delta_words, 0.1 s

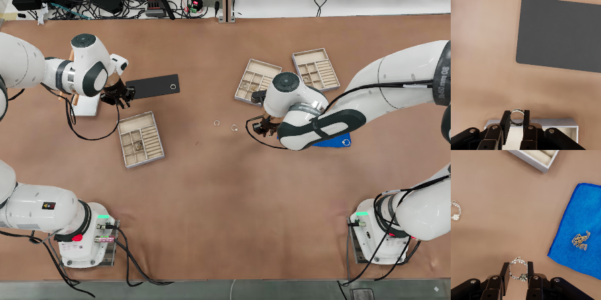R 156 965 436, 0 100 2, 98 0 18, 26. L -423 968 569, 0 100 -3, 96 1 28, 21. Camera 1035, -1 93 35, 100 1 0

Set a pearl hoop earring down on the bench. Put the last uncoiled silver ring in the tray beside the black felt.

R left 96 down 14 near 3 tipnear 2 cw 3 close 26 L right 8 up 7 near 74 tipaway 2 ccw 2 close 21
